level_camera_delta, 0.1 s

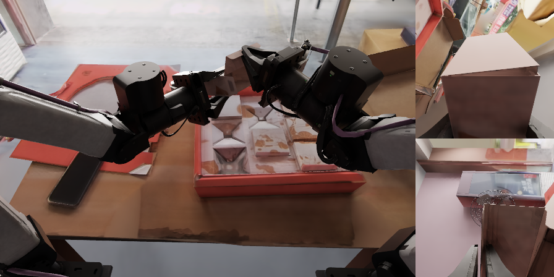R 65 265 463, -62 -16 77, -10 99 13, 6. L 21 338 474, 78 2 63, -28 -89 37, 43. Camera 579, -2 73 69, 100 3 0

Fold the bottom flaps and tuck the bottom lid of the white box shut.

R500501500500500499499 L502499499500501500495
